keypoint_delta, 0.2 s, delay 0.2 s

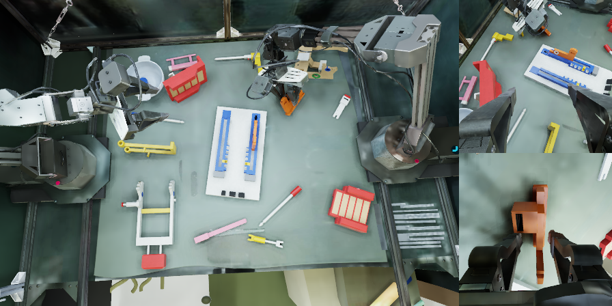R 181 839 389, 30 80 -52, 68 -56 -47, 31. L -166 616 283, 77 55 33, 41 -3 -91, 62. Camera 861, -1 97 26, 100 1 0

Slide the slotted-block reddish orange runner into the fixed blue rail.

R499497499520483485477518514 L500504499500502496497501504
